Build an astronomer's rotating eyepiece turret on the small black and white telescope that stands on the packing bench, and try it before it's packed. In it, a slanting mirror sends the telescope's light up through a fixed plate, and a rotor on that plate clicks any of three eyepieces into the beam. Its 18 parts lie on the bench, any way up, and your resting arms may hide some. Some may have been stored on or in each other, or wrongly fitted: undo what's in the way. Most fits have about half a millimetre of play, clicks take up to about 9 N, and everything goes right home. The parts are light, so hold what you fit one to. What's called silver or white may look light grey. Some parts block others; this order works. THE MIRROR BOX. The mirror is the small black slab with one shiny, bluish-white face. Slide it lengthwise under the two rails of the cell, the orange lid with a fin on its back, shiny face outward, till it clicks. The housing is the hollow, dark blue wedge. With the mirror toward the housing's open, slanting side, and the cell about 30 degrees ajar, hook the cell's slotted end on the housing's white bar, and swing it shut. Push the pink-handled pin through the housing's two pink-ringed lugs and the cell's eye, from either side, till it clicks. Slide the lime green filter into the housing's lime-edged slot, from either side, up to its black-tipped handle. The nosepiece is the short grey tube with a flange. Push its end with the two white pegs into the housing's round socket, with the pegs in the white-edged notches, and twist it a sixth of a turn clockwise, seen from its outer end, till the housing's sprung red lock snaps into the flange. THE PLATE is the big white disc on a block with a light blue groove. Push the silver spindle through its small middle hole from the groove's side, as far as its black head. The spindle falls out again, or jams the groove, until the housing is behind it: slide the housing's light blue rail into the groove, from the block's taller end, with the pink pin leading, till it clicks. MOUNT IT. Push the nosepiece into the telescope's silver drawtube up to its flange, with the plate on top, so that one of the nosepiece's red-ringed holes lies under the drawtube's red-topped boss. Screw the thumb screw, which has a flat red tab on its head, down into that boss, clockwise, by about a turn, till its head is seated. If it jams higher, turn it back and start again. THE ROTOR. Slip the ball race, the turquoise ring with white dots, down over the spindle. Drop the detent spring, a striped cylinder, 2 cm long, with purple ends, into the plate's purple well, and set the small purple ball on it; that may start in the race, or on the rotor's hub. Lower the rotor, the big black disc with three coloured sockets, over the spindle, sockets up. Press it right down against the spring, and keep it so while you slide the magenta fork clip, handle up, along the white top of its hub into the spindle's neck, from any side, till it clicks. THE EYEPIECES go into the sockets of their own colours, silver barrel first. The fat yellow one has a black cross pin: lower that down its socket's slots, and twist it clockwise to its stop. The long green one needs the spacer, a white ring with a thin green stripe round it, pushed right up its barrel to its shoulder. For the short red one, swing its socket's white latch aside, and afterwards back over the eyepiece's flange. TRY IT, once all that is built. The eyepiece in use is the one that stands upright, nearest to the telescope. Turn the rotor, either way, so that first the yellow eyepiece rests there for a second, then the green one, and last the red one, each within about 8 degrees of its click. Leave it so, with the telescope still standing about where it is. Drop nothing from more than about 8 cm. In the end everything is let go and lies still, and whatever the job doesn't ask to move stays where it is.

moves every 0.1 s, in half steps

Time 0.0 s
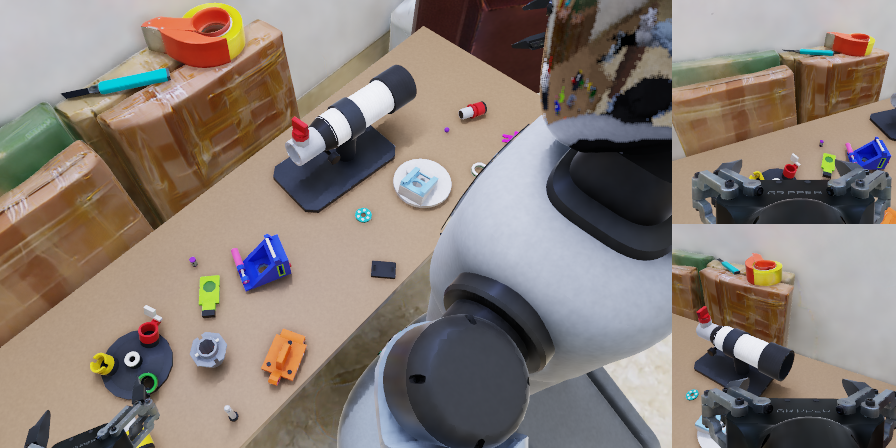C559 R581660450423558528533499594104e684628350 L430662292471558576593498537104e533632196

L500500500500500500460
L500500500500500500460
L500500500500500500460
L500500500500500500462
L500500500500500500475
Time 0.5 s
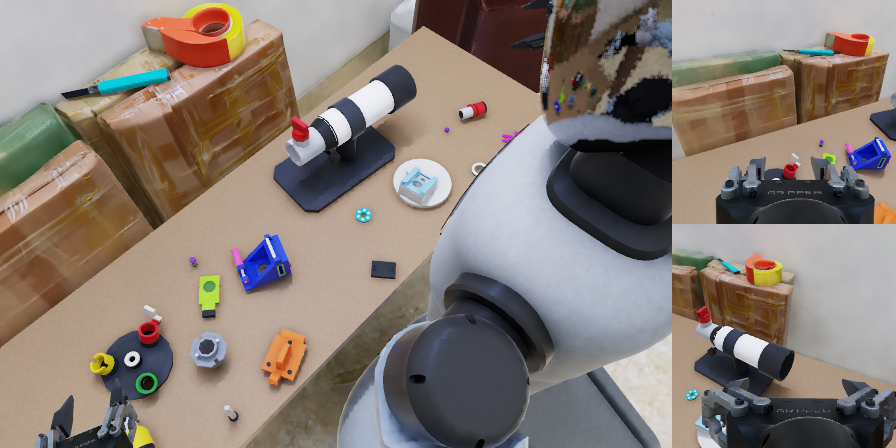C559 R581660450423558528533499594104e684628350 L430662292471558576593498537048e533632196

L500500500500500500486
hold
hold
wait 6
L497502505e493496498
L490510522497504500500e469486495
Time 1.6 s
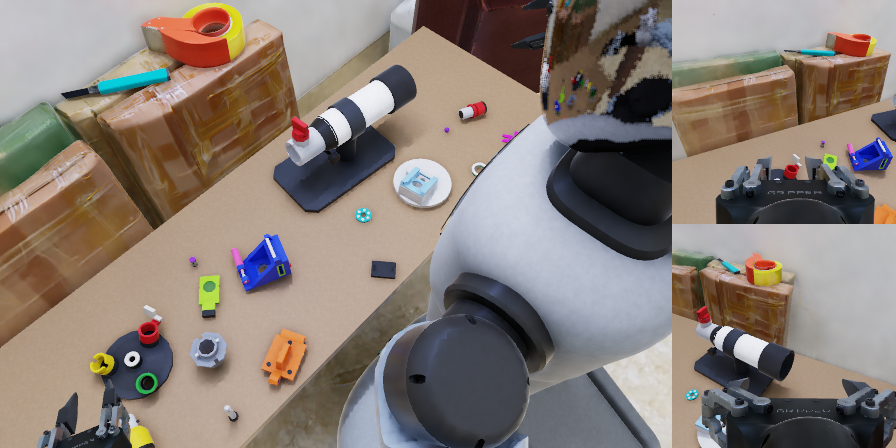C559 R581660450423558528533499594104e684628350 L429662292470558576593498537040e533632196

L484526549493508498500e437472492
L480542571490510495500e406458493
L483560587488514492500e382450500
L490578600485516492500e363444512
L501598606479516492500e351444528
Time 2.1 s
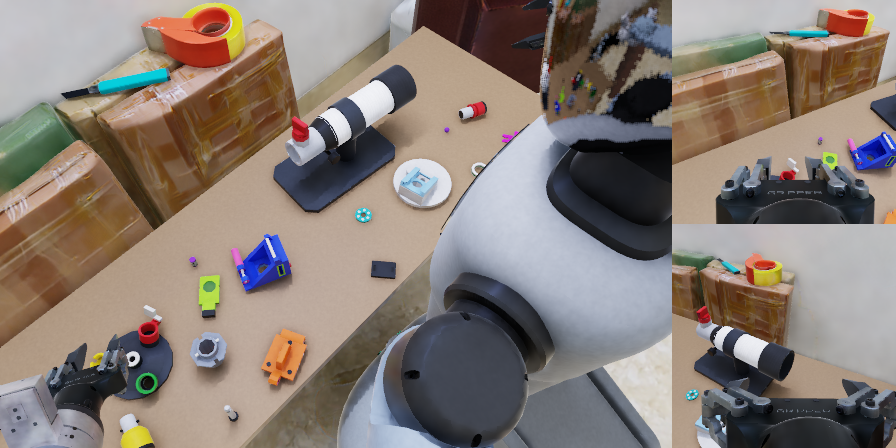C559 R581660450423558528533499594104e684628350 L423675314480566572596499528040e504620197

L518616607476516491500e346446546
L534630601475516490500e346454564
L549638588472516490500e353462582
L559640573471516494500e365472592
L566632556472514495500e384482598
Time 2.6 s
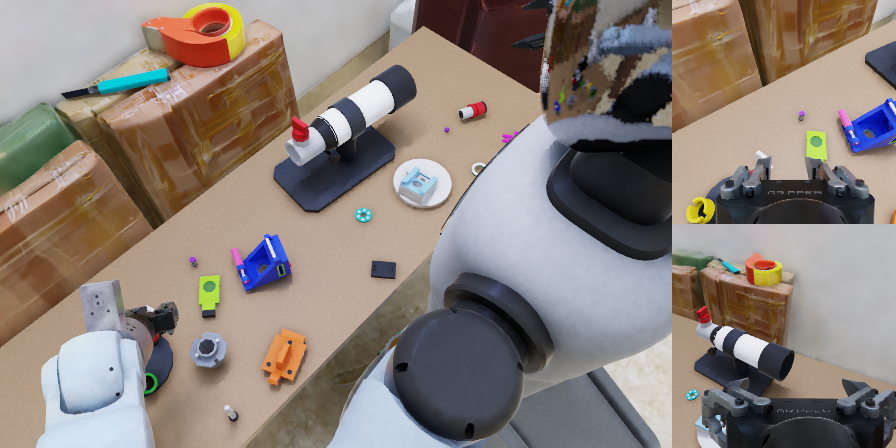C559 R581660450423558528533499594104e684628350 L430703336490580559598499518040e470611212

L569620538475512496500e405494595
L557598525479512497500e425498585
L542574514483510499500e448500568
L524542509490506501500e471502542
L514520501e488502516
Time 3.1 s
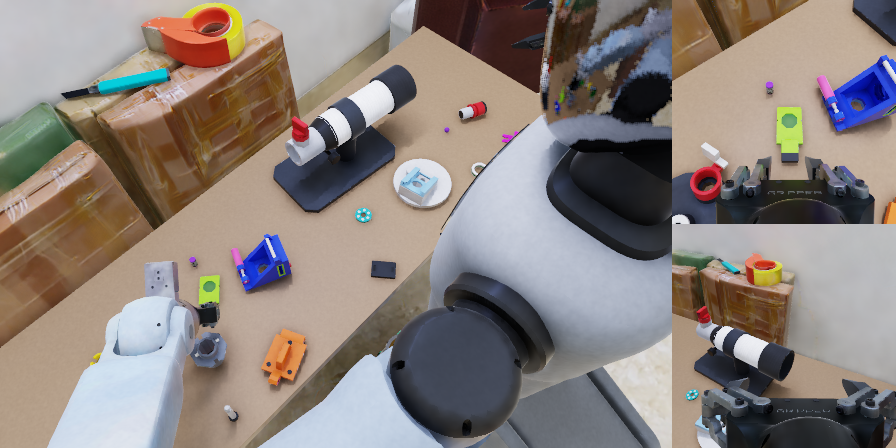C559 R581660450423558528533499594104e684628350 L442724342496589545600500509040e453610231

L504506499
hold
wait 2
L501510504
L501518507
L502520506
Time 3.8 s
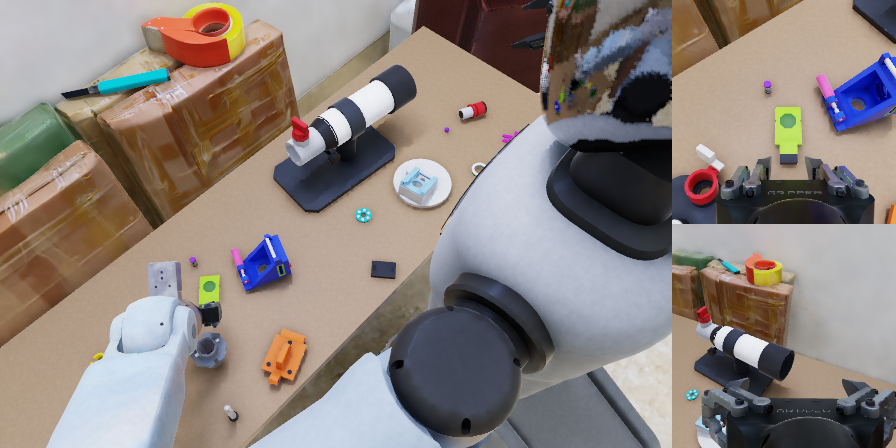C559 R581660450423558528533499594104e684628350 L443727343496589545600500509040e452610233

L503520503
L501518504
L501518504
L503516503e487494522
L503512500e489492521
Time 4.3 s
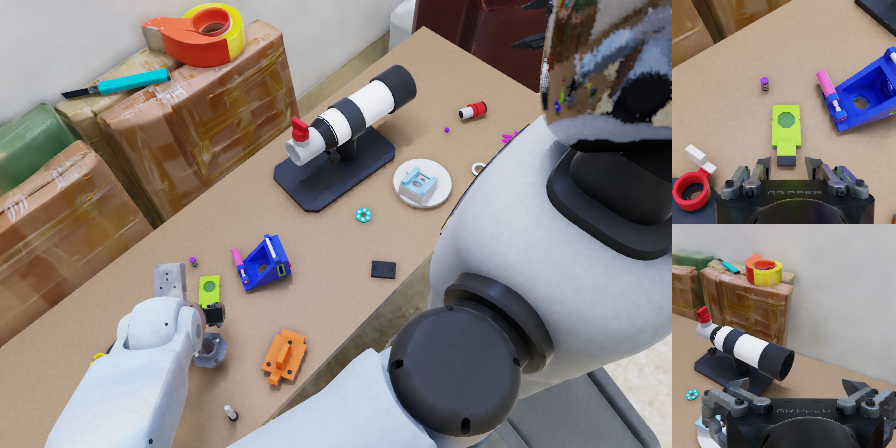C559 R581660450423558528533499594104e684628350 L443731345496589545600499509040e449611237

L499508501
L496508504
L498510504
L500512503
L501510501
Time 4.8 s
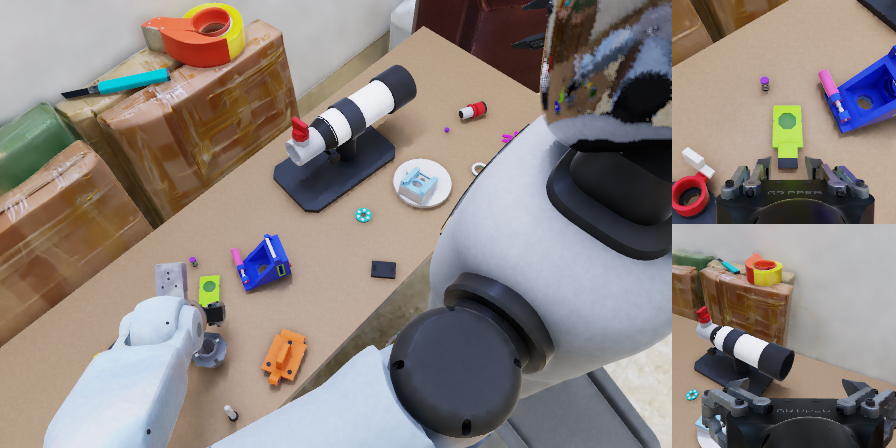C559 R581660450423558528533499594104e684628350 L443733346496589545600500509040e448610240

L500508500
L501508501
L500510503e492494518
L500510503e490494519
L497510503
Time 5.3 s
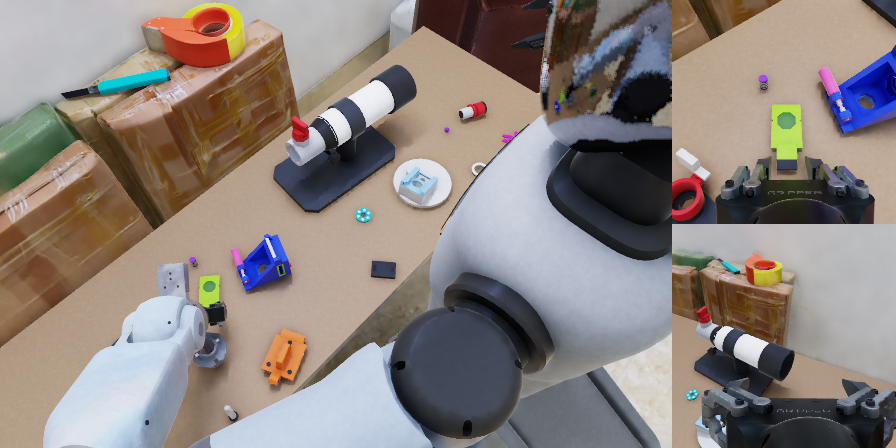C559 R581660450423558528533499594104e684628350 L443735347496589545600500509040e446610243

L498508504
L501508501
L501506499497500500461
L500504497497500500461
L500500500500500500472
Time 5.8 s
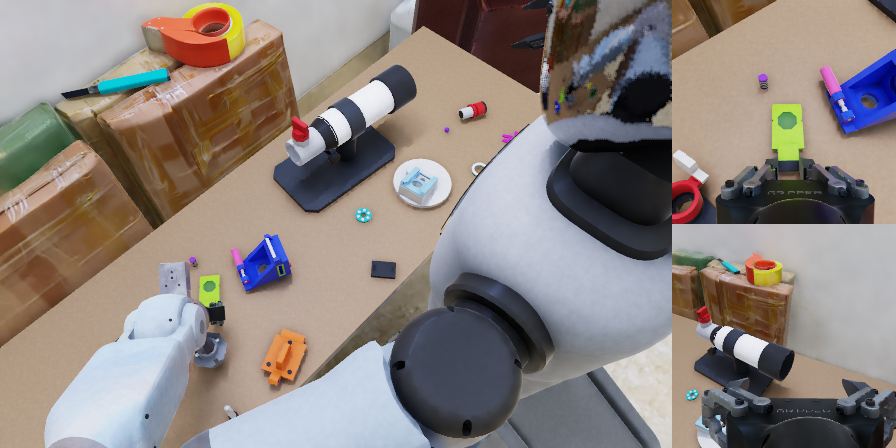C559 R581660450423558528533499594104e684628350 L443736347496590544600500509024e446610244

L499500499500500500478
L499500499500500500478
L499500499500500500478
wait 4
L500486500
L500472500
L504452504
L504438507
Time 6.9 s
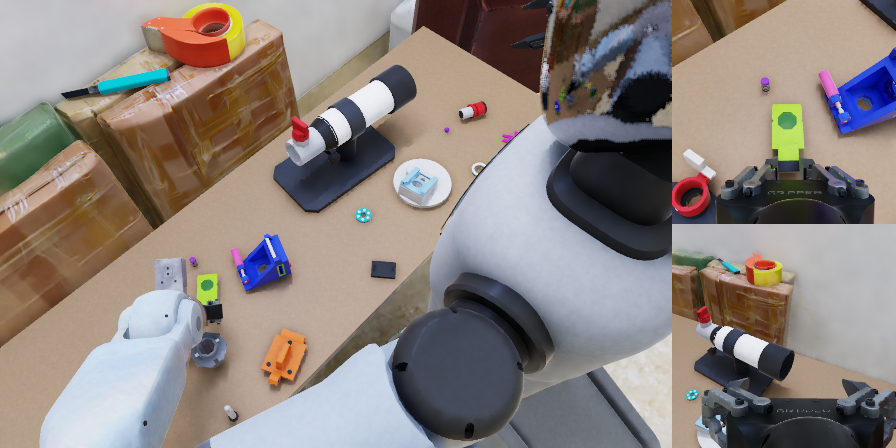C559 R581660450423558528533499594104e684628350 L443730346496590543600500509024e448608240

L504410510
L502390509
L501424513e517482474
L501470513e503488497
L504498502
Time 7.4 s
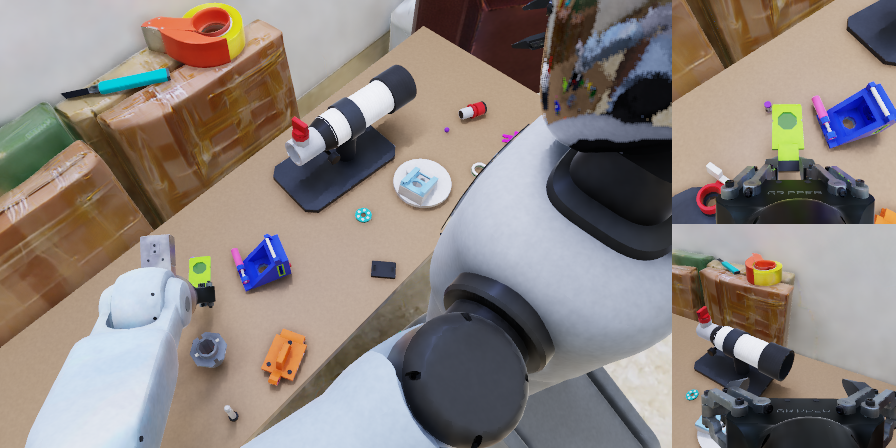C559 R581660450423558528533499594104e684628350 L443715347496590544600500509024e452605233

L504498504
L504498504
L503498503
hold
hold
L503502513501494499490
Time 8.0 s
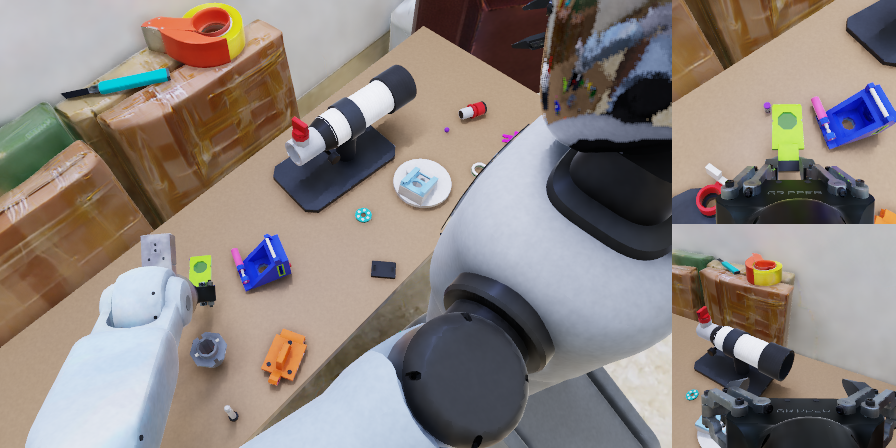C559 R581660450423558528533499594104e684628350 L443715347496589544600500509024e452605234

L506506524503488497490
L508508527504488499490
L507510526504490499490
L508510527504490499490e482488537
L504510526504490499490e481486539
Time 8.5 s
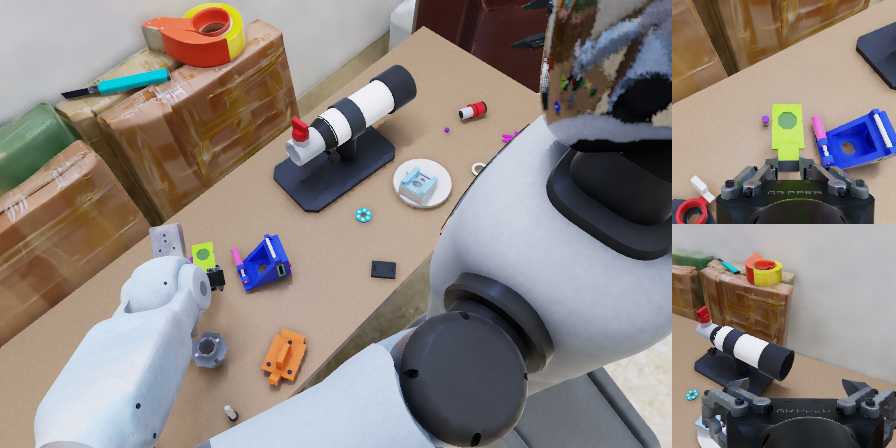C559 R581660450423558528533499594104e684628350 L445717355492587548598497521024e447604241

L504508523501490499490
L503506524499488499490
L505506527500488500490
L505504530501488499490
L508506527501488499490
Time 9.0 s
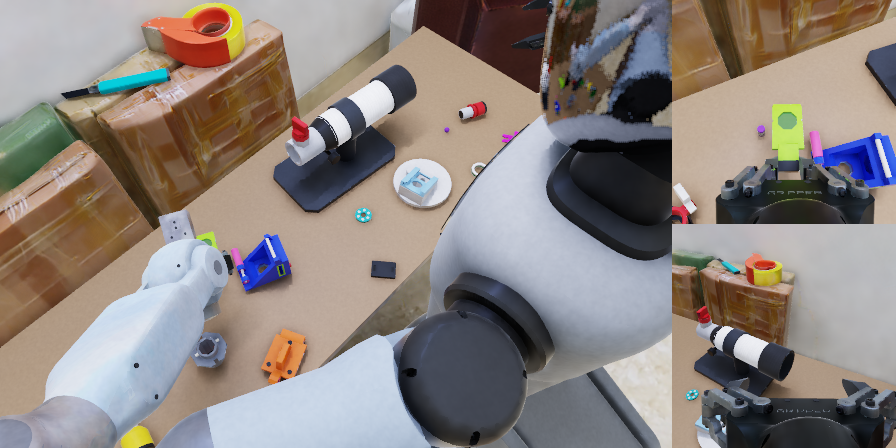C559 R581660450423558528533499594104e684628350 L446718361488587547595496532024e444603250

L505506530501488499490
L506506519501492499490
L503504519500492500490
L504504523500488500490
L509502532500488500490
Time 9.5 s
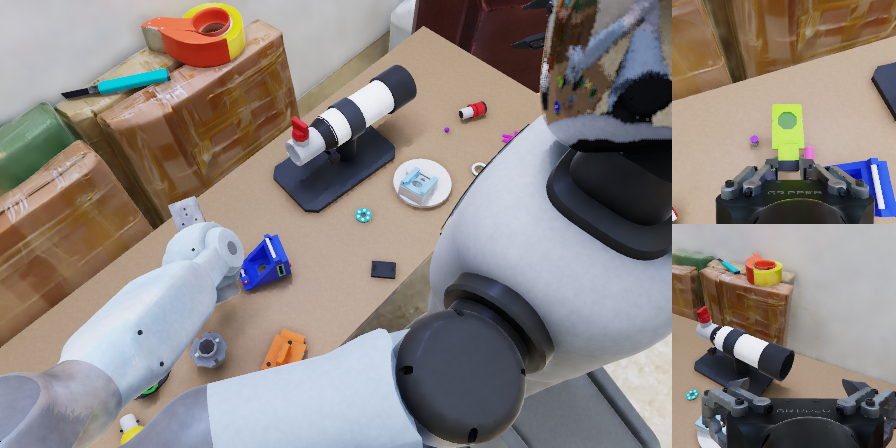C559 R581660450423558528533499594104e684628350 L447719367484587546591495541024e441604259

L508504527499488499490
L507504529501486499490
L504502526500488500490
L508504525499490499490
L507500529500486500490
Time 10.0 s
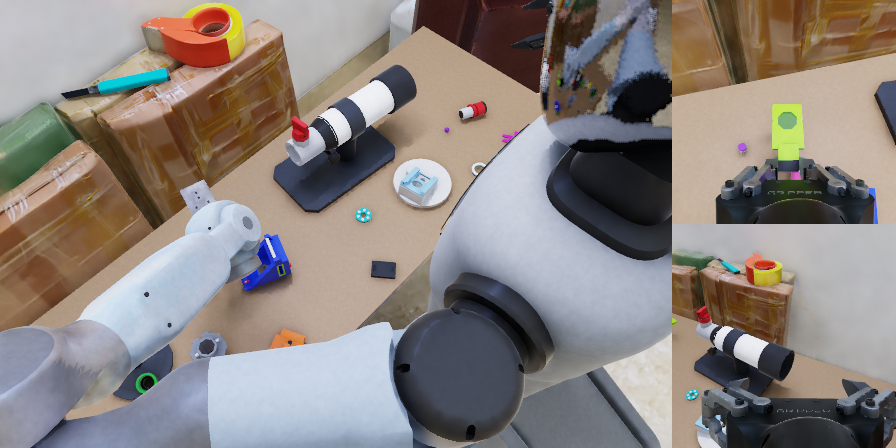C559 R581660450423558528533499594104e684628350 L449719374480588544586495551024e439605269

L508502527500484500490
L511502528499486499490
L508502527497486500490
L503500521500492500490
L507502520500490500490
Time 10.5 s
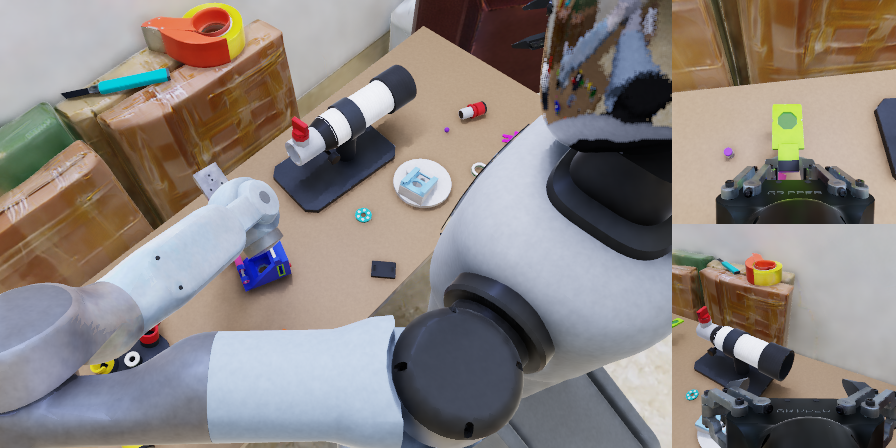C559 R581660450423558528533499594104e684628350 L452719380476588541580495559024e438607278

L507506520499484501490
L517506528497486500490
L515506526497484500490
L510504523499486501490
L514508519500488500490
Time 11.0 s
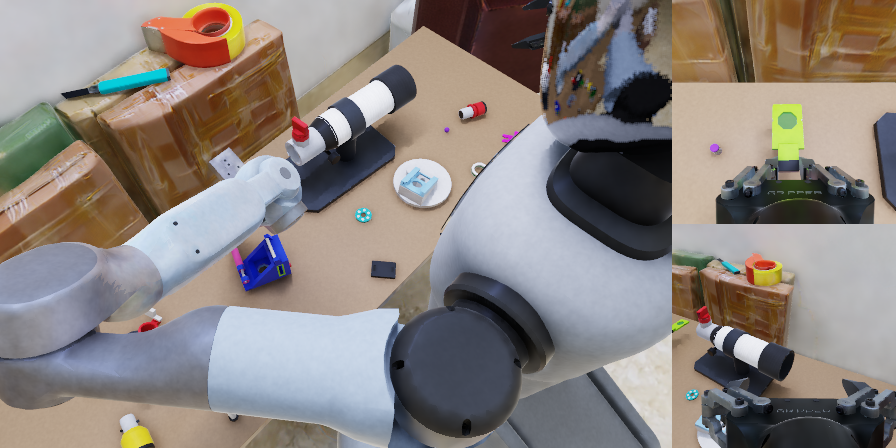C559 R581660450423558528533499594104e684628350 L455720385470589535571497571024e439611291

L513514515497486500490
L519516515497486500490
L517512517497486500490
L515512514497488500490
L512510513499490501490
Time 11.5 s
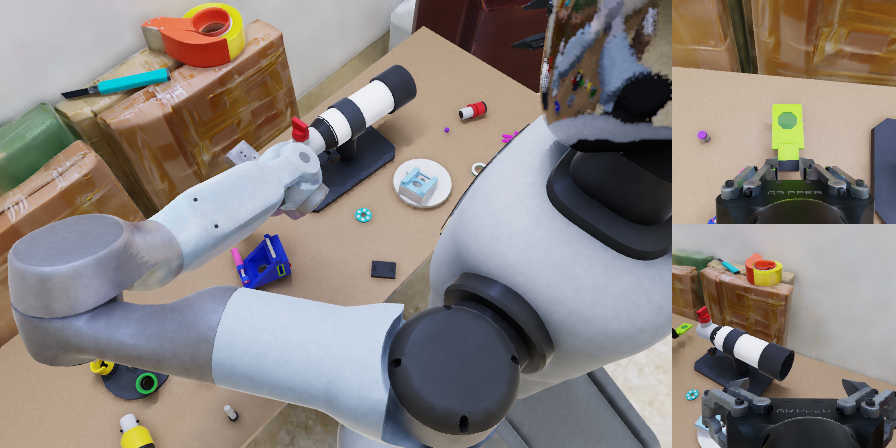C559 R581660450423558528533499594104e684628350 L459723389466589529562499578024e441614301

L507514507499494501490
L503516503e504498520
L500516500500496500490e503494516
L497514500
L499512501
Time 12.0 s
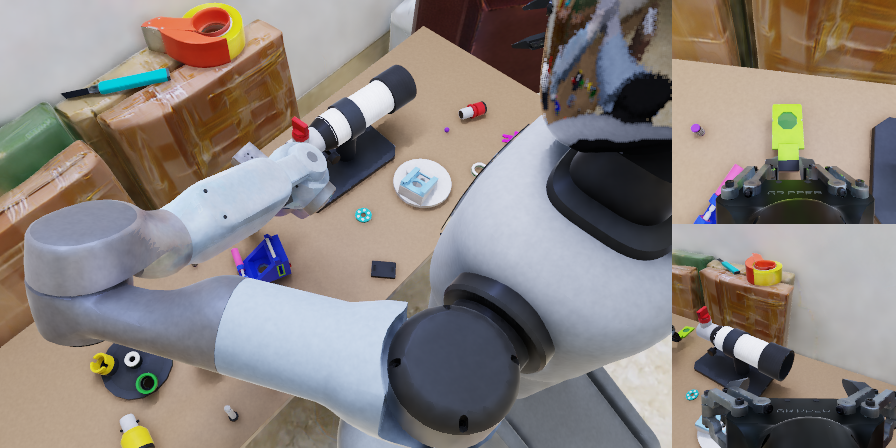C559 R581660450423558528533499594104e684628350 L460726390465589528560499580024e442615305

L500514500
L500514500500498500490
L500512500
L500512500e505496514
L501512501499498501490e505494517
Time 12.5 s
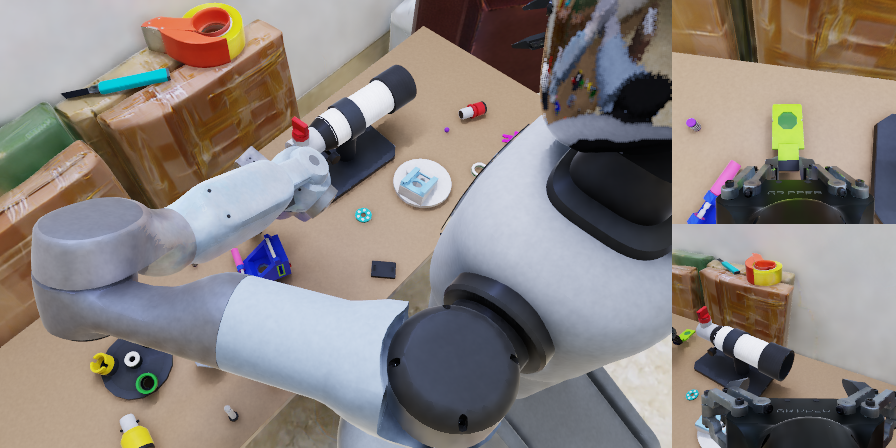C559 R581660450423558528533499594104e684628350 L461729390465590527559499581024e442616307

L497510500
L497510503
L499512499
L500512500499498499490
L500512500
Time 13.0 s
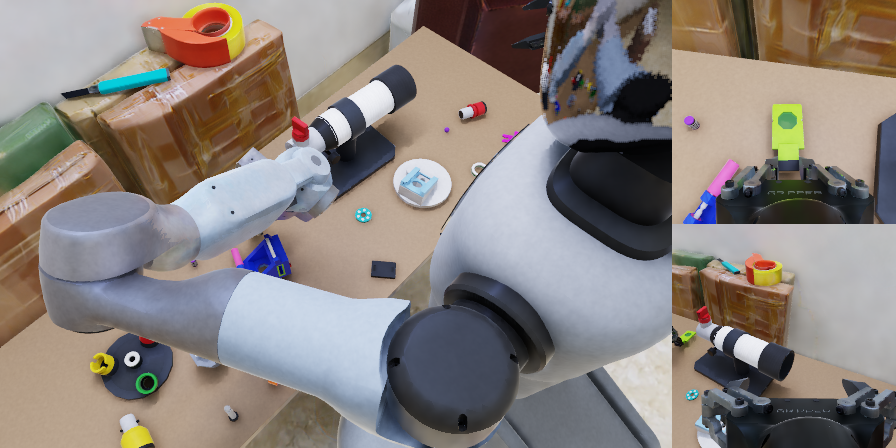C559 R581660450423558528533499594104e684628350 L461731390464590526558500581024e443616309

L501510501
L501506501
Le502494506
Le502494506
hold
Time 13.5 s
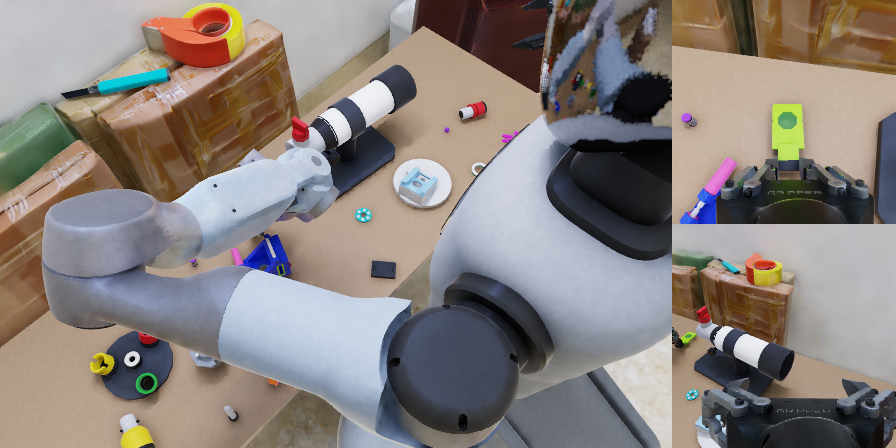C559 R581660450423558528533499594104e684628350 L461732390464590525558500581024e444616310

hold
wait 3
L500504500
L500506500
L500510500
L501512499
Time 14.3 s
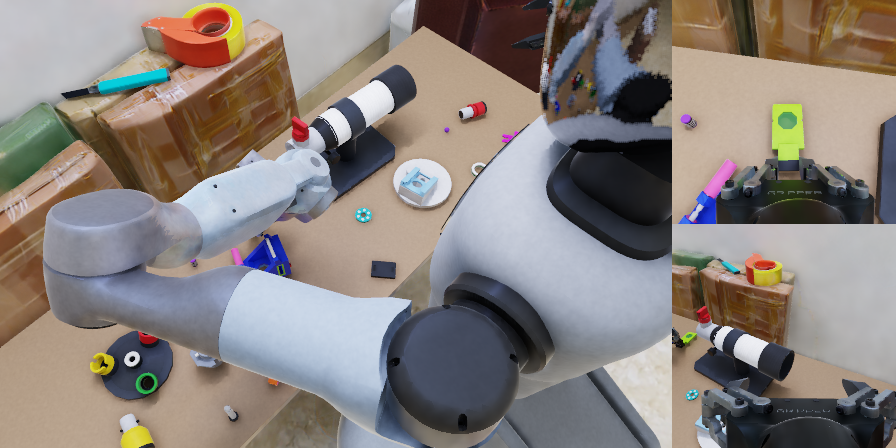C559 R581660450423558528533499594104e684628350 L460733390464590526558500582024e444616310

L501514499500498500490
L501510499
L503508497
L501506499
L501508499e502494509
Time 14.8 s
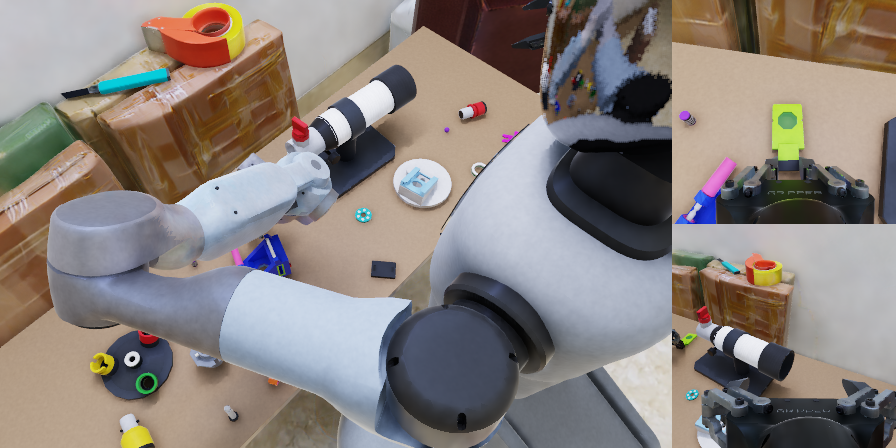C559 R581660450423558528533499594104e684628350 L460735390464590525557500582024e444618310

L503508500e504494510
L501506499
L500506500
L501506499
L501508499
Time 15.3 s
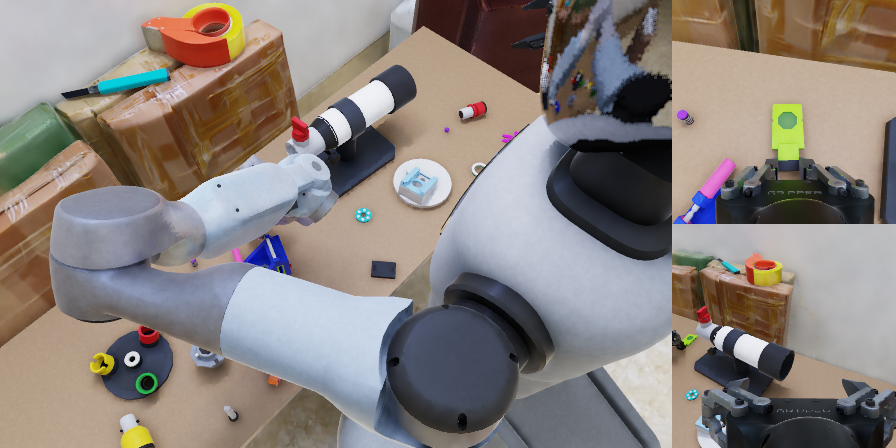C559 R581660450423558528533499594104e684628350 L460736390463590526557500582024e444617312

L503510497
L500500500
hold
L501498499
L501500499
hold
L500500500500500500514
L500500500500500500512
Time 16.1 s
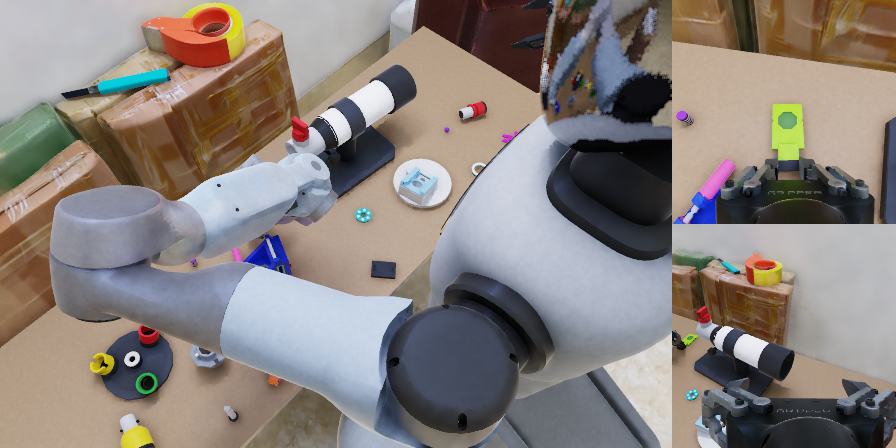C559 R581660450423558528533499594104e684628350 L460736391464590525557500582024e444617312

L500500500500500500510
hold
hold
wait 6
L509480495
L516460488
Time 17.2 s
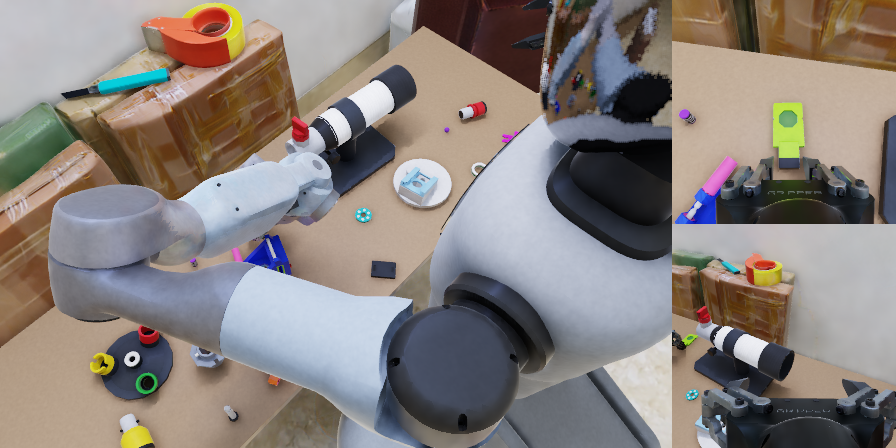C559 R581660450423558528533499594104e684628350 L461734390464590525557500582034e444616311

L523446496504514502500
L527444503507528502500
L527456506507536502514
L521468508505538503514
L519476507505538503511
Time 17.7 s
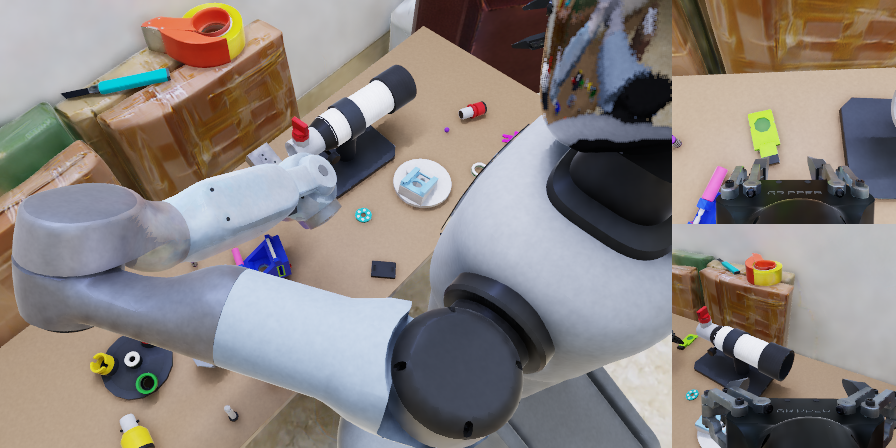C559 R581660450423558528533499594104e684628350 L468723392471587539577497563046e442607305

L519478507505538503500
L521480503505538503500
L521480503505538503500
L521484500504536502500
L521484500504534502500
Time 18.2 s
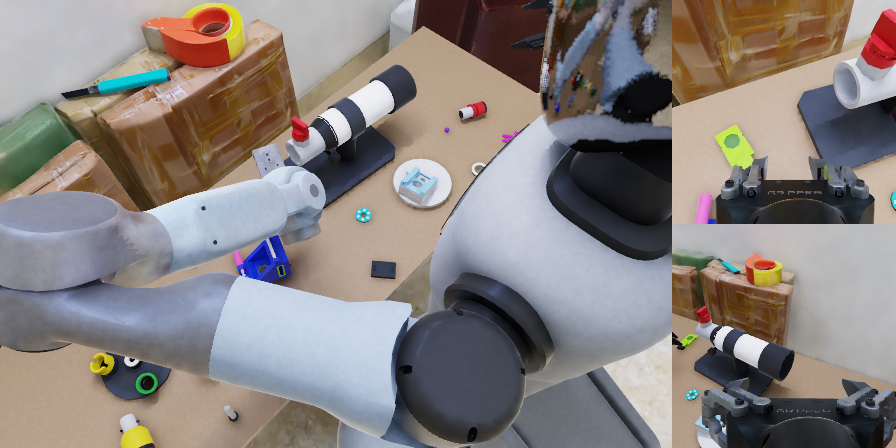C559 R581660450423558528533499594104e684628350 L474718394486584552594496533048e441600299

L511490498503520503500
L513494494501522501500e497496479
L524496494503530500500e496494474
L513498494501520501500
L515500490501522501500
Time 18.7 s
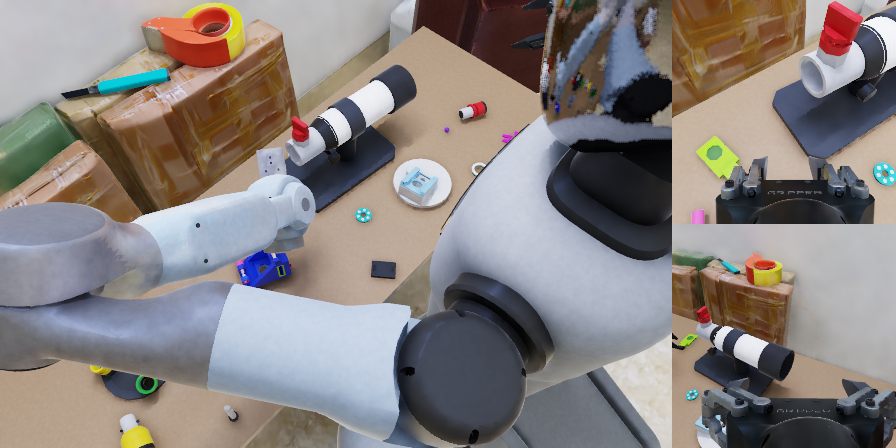C559 R581660450423558528533499594104e684628350 L480717394497583556599496511048e440598294

L523498490504530502500
L515500487501522501500
L516502485499522501500
L521500487501528501500
L513502488501522501500
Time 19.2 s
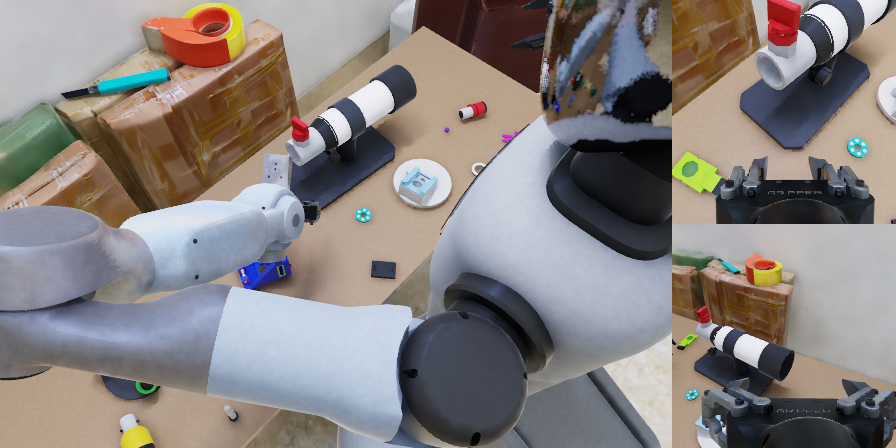C559 R581660450423558528533499594104e684628350 L486717391510582556599497487048e440595292

L512504487501522501500
L518504487501528501500
L511504485500522503500
L509504486500522503500
L519504486500528503500
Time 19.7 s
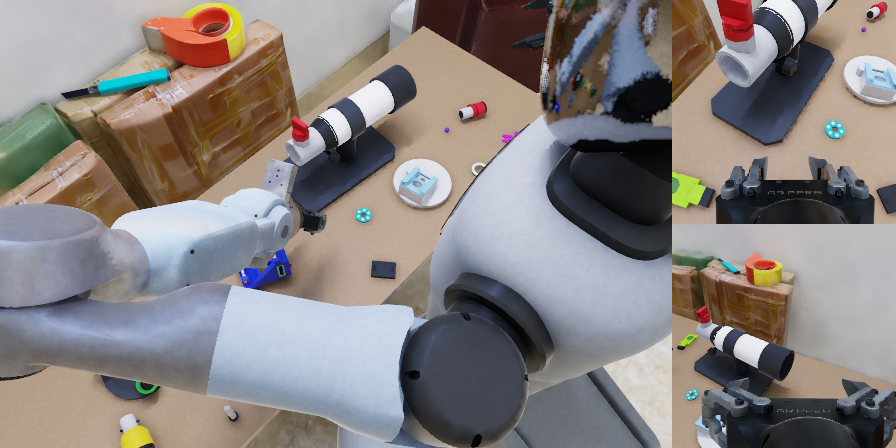C559 R581660450423558528533499594104e684628350 L491717387522582553594498465048e441593292

L513504488500524503500
L516502488500524503500
L519504486500528503500
L516504488501524501500e501498504
L513504488500524503500e501498504
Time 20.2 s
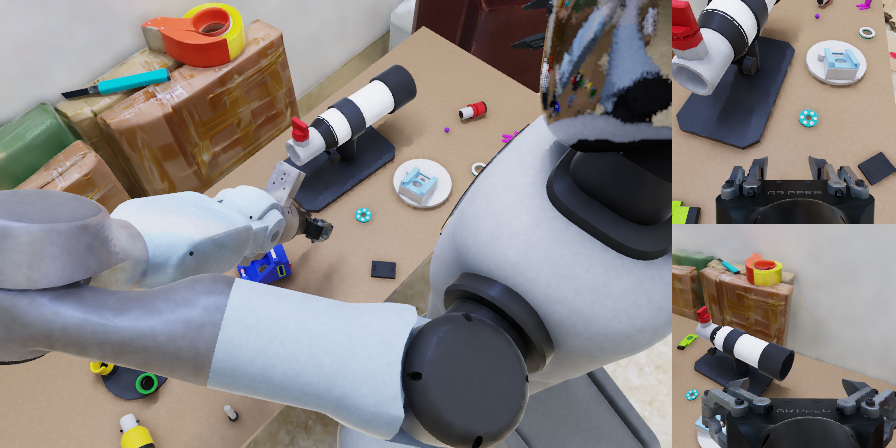C559 R581660450423558528533499594104e684628350 L496718384532582547583499444048e441590294

L519504486499528501500
L518502490499524501500
L513502491500524503500
L518504484500528503500
L513504488500524503500
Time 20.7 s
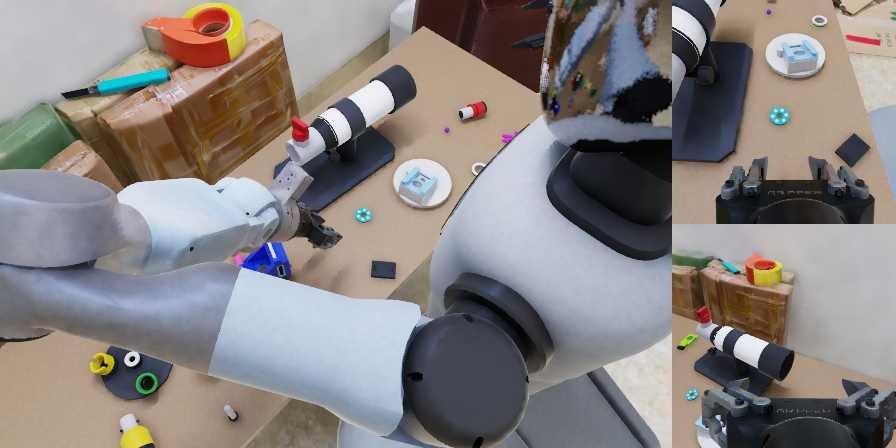C559 R581660450423558528533499594104e684628350 L501719380541583538568499427048e442589298

L513504488500524503500
L519504486500528503500
L516502488500524503500
L515502490500524503500
L516504485500530503500
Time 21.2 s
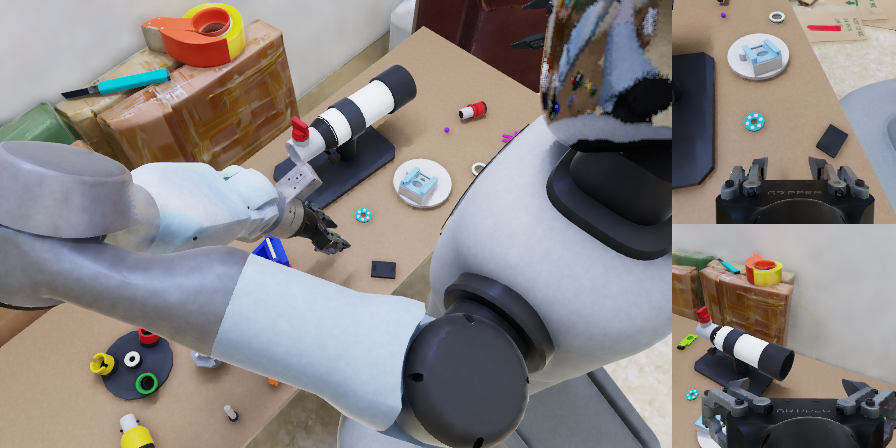C559 R581660450423558528533499594104e684628350 L506719377547584528551500414048e444587303

L513504488500524503500
L513504488500524503500
L518504484500530503500
L515504490500524503500
L513504491500522503500
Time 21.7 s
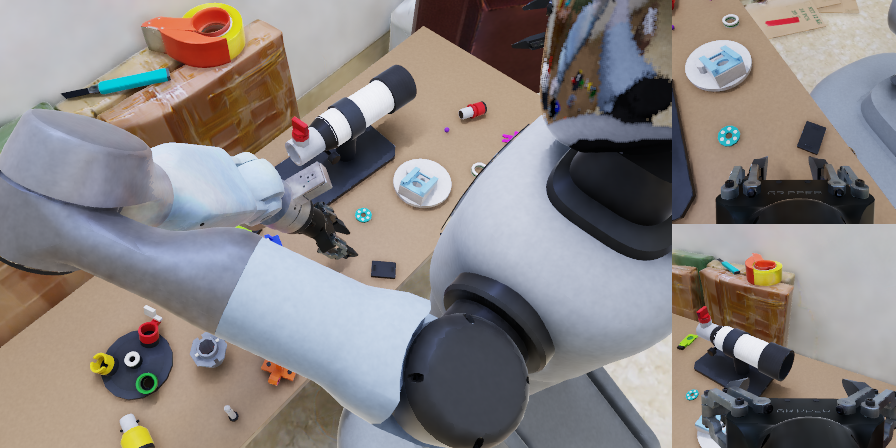C559 R581660450423558528533499594104e684628350 L511720373551585516529500404048e447586310

L516502488500526503500
L516502488500526503500
L515502492500522503500
L515502492500520503500
L515502492500520503500e501510510
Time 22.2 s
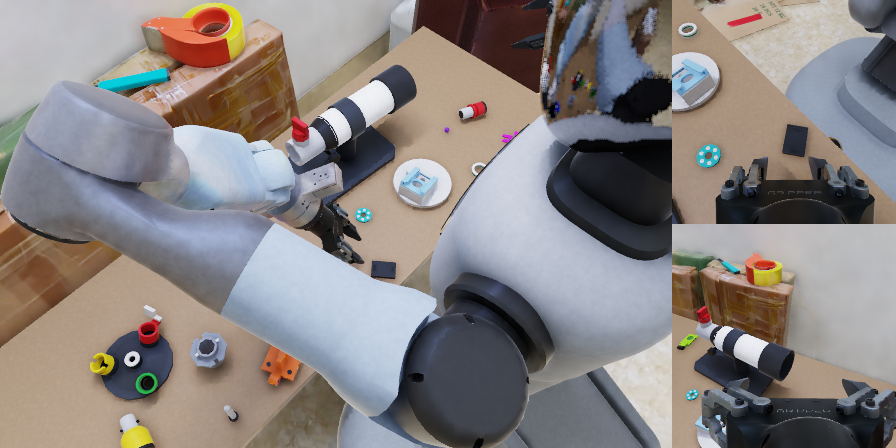C559 R581660450423558528533499594104e684628350 L515721369551586503506500400048e450586317

L512502492500518503500e497514505
L509500498500510500500
L507504499
L507508499500506500500
L509510498500506500500
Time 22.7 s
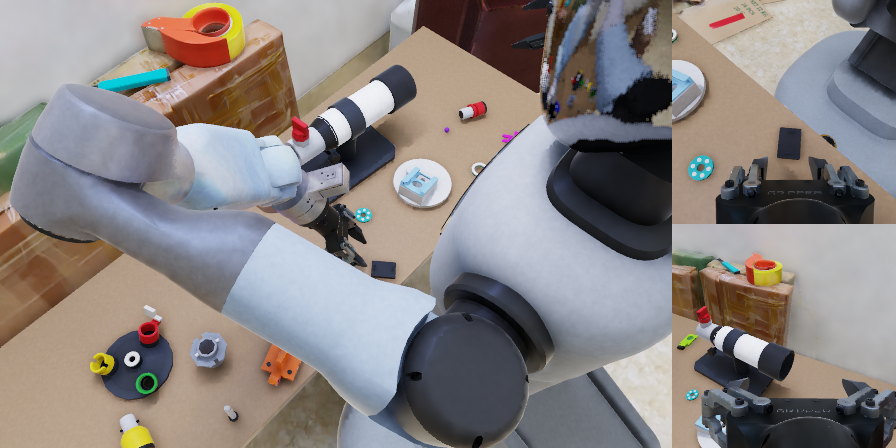C559 R581660450423558528533499594104e684628350 L517722369550587499499500400048e450588318

L509508498500506500500e493520498
L509508498e491522492
L510506499501502499500
L507506499500504500500
L509506498
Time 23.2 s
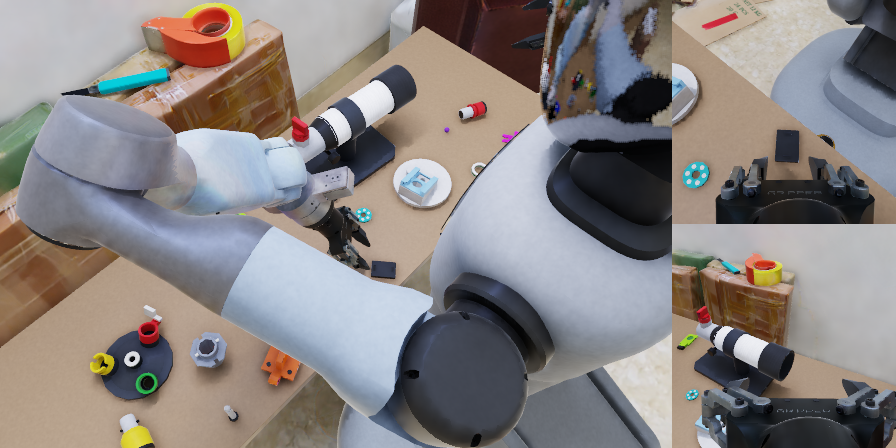C559 R581660450423558528533499594104e684628350 L519724368550587497495499400048e449591318

L509508498500506500500e497516500
L507508496e495520497
L507506499500504500500
L507506499
L507508499500504500500
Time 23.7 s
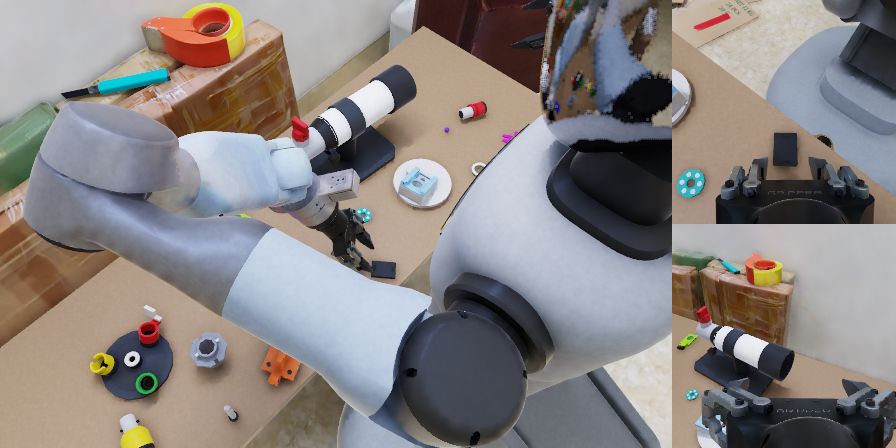C559 R581660450423558528533499594104e684628350 L520725367549587495492499400048e449594319

L504506499e495514497
Le495510494
hold
hold
hold
L504508502
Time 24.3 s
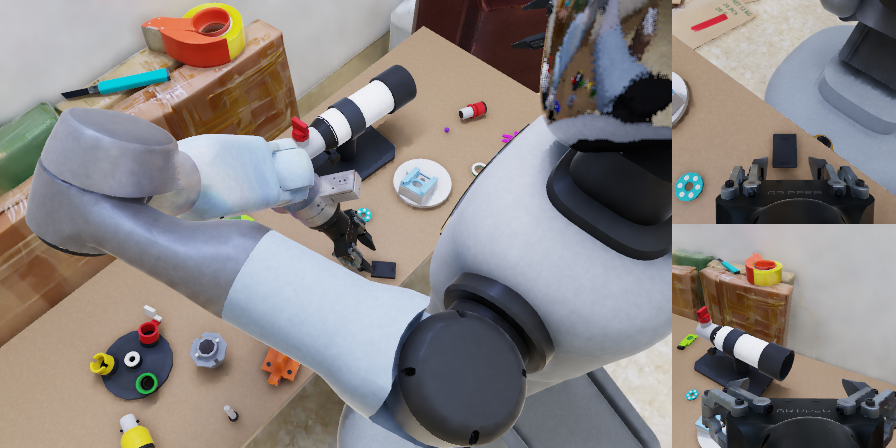C559 R581660450423558528533499594104e684628350 L521726367549587495490499400048e448596319

L508514503
L513518502
L511516501e497524500
L510514502503502500500e493526495
L510512502
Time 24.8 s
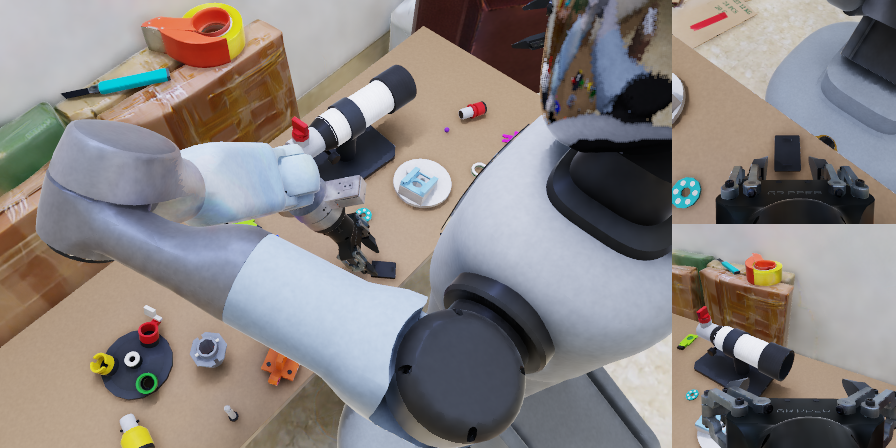C559 R581660450423558528533499594104e684628350 L523730368549587495490500401048e448600320

L507508502
L506508500
L506510500
L507510499e496522496
L507510499e495522494
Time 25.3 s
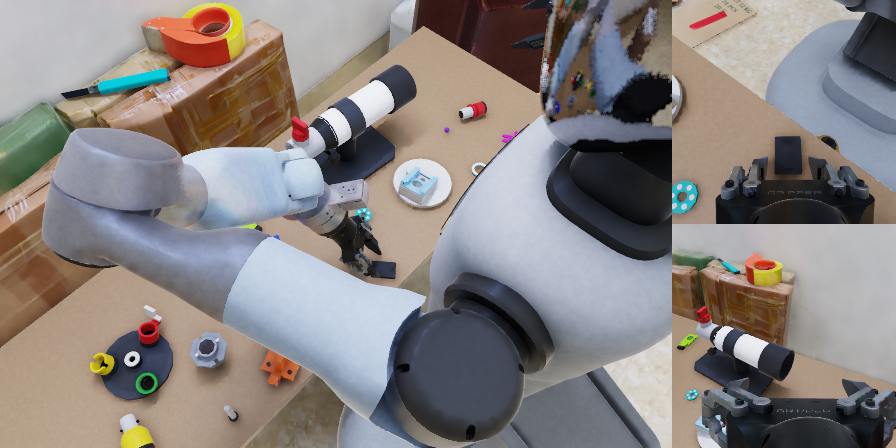C559 R581660450423558528533499594104e684628350 L524732368549587495490500401048e448603320

L508508501
L506508500
L504508502
L506508500
L507510499e496520496
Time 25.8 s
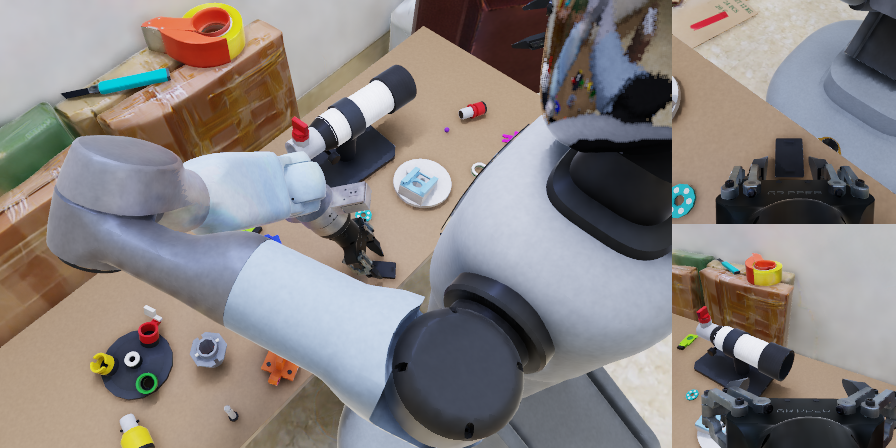C559 R581660450423558528533499594104e684628350 L525734368549587496490501400048e448605320

L507510499e496522493
L507508499
L504508499
L503506500500500500460
L500502500500500500460
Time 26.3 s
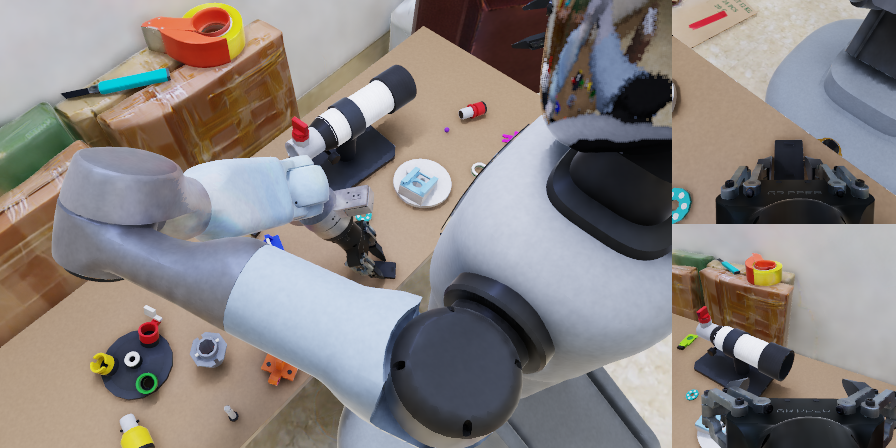C559 R581660450423558528533499594104e684628350 L526736368549587495490500400036e447609319

L500500500500500500462
L501500499500500500468
L501500499500500500468
L501500499500500500468
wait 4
L500488500
L500476500
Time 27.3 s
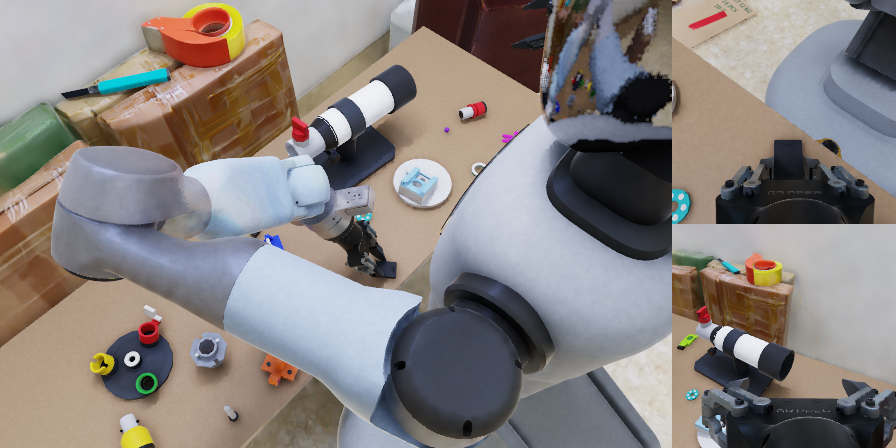C559 R581660450423558528533499594104e684628350 L527735367549587495490500401034e447608319

Re507460499 L499478501
Re510448499 L498476504
R504504499 L498472504503500500490
R500500500 L498466507
Re506456500 L498470504503502500490
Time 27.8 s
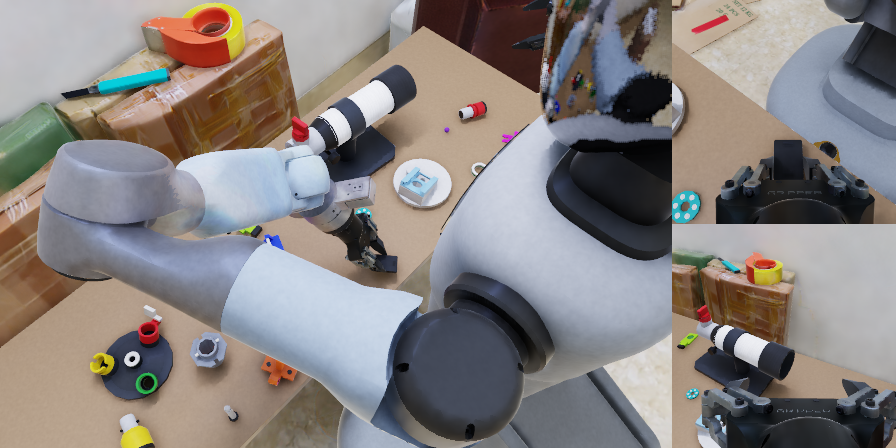C559 R581660450423557528533499594104e685623350 L527728367549587496489501401034e446604316

Re507444502 L495476510516510500490e490490474
R501504499 L492480515528516502490e485492462
L492484515533518501490
L496486514531520499490
Re503456503 L491492511531518499490
